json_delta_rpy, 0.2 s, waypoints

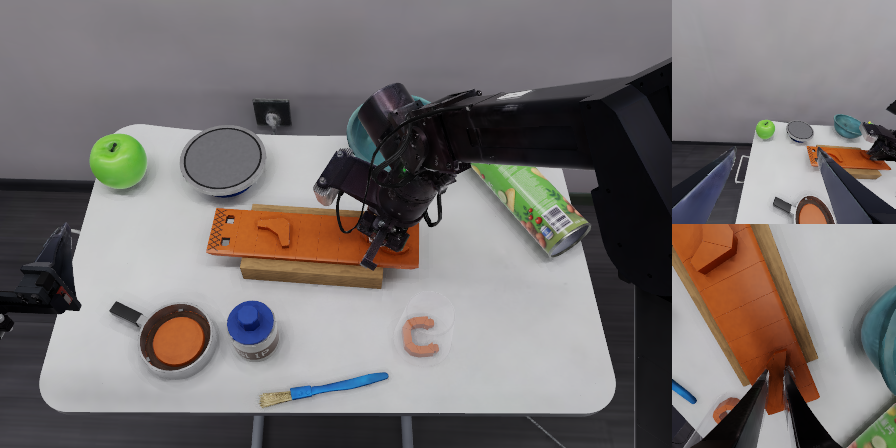R 356 -78 60, 10 21 -97, 89 -45 0, 17. L 251 285 236, 98 -13 -14, -11 -98 14, 87. Camera -33 -27 708, 53 1 -85, 0 -100 -1

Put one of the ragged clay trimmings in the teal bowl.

{"right": {"position": {"x": 1.2, "y": 0.0, "z": 4.6}, "rotation": {"roll": -0.3, "pitch": 0.0, "yaw": -0.5}, "grip": 0.00}, "left": {"position": {"x": 0.0, "y": 0.0, "z": 0.1}}}
